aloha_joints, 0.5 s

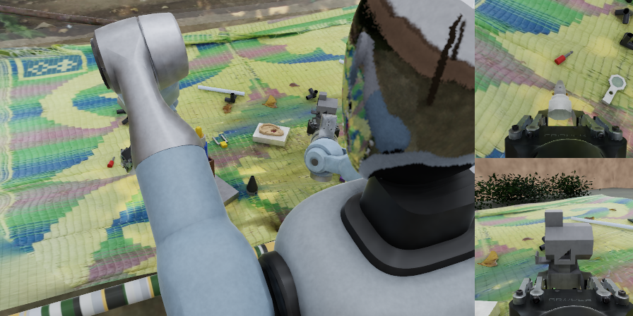R joints -13 57 -34 72 72 8 60, 740 -345 48, 84 -45 -30, -49 -87 -5, 43. L joints -61 -87 142 -74 158 10 -27, 678 252 78, 40 22 -89, 47 -88 -1, 34. Camera -243 272 883, 71 -24 -66, -32 -95 0
[-1.070, -1.524, 2.487, -1.283, 2.762, 0.170, -0.468, 0.33, -0.233, 0.988, -0.597, 1.253, 1.257, 0.139, 1.053, 0.41]

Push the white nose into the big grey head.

[-1.220, -1.469, 2.434, -1.344, 2.660, 0.245, -0.512, 0.00, -0.272, 0.891, -0.554, 1.448, 1.333, 0.131, 1.042, 0.00]
